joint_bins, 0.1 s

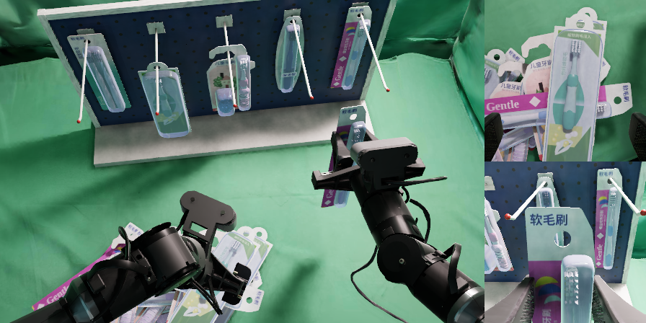R joints 31 78 -45 53 -24 -45, 386 -148 270, 95 19 -23, 18 -98 -8, 40. L joints -55 85 -68 15 65 -32, 220 75 183, 31 -14 -94, -43 -90 -1, 98. Camera -8 4 908, 49 2 -87, 0 -100 -2

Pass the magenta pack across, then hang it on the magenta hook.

129 127 126 137 126 116 74 127 128 128 128 128 128 253
